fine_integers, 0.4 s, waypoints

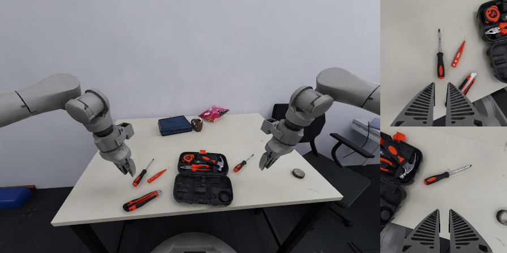R 352 -309 110, 16 6 -98, 34 -94 0, 22. L 324 272 111, 16 -6 -98, -34 -94 0, 29. Base. Camera -117 27 615, 85 -2 -53, -2 -100 0
35178,-30871,10964,-30526,-5327,-2657,2209,32404,27173,11055,30520,-5315,2651,2862,0,0,0

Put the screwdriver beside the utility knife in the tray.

35168,-30862,10971,-30524,-5330,-2658,2221,32416,27170,11056,30521,-5294,2672,2984,1977,-580,94
